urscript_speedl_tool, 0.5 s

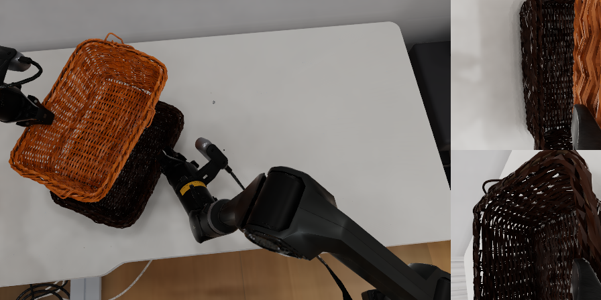R -120 858 339, -43 45 78, 49 84 -22, 13. L -337 712 357, 38 91 17, 88 -30 -38, 13. Camera 949, 0 93 38, 100 0 0

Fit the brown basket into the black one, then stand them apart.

speedl(in_tool([-0.001, 0.002, 0.000, -0.01, -0.01, 0.01]), a=5) # right
rq_move(255) # right
speedl(in_tool([0.000, -0.002, -0.001, 0.00, 0.00, -0.02]), a=5) # left
rq_move(255) # left
